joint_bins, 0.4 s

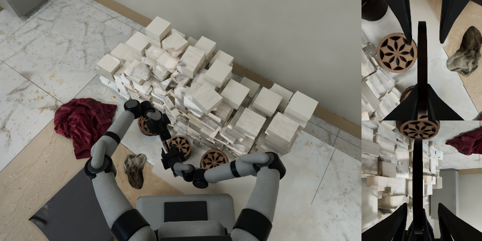R joints -74 25 -112 -112 -99 27 -55, 389 85 294, 80 37 -47, -42 91 1, 36. L joints -70 30 -68 -64 0 -44 -85, 453 110 318, -29 -12 -95, -41 91 1, 9. Camera 44 42 1382, 41 -2 -91, -2 -100 1

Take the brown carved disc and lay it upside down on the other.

123 137 121 111 123 133 120 255 123 126 116 135 132 127 140 0
